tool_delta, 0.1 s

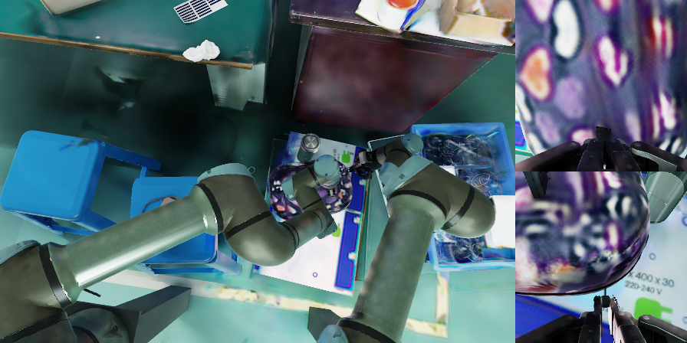R 411 1343 346, -40 91 -5, -10 1 99, 10. L 300 1290 270, 26 97 3, -9 0 100, 1. Camera 1530, 1 97 24, 100 -1 0

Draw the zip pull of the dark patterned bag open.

R500488500500500500491 L500500500500500500499
